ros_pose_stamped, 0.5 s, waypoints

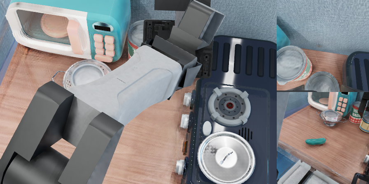R 458 -132 55, 70 11 -70, 16 -99 0, 74. Camera -11 -161 793, 47 10 -88, 21 -98 0
pose: {position: {x: 0.4585, y: -0.1324, z: 0.0550}, orientation: {x: -0.920, y: -0.076, z: -0.383, w: 0.030}}
gripper: {position: 0.0739}

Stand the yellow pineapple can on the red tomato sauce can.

pose: {position: {x: 0.4587, y: -0.1291, z: 0.0539}, orientation: {x: -0.921, y: -0.079, z: -0.380, w: 0.032}}
gripper: {position: 0.0738}
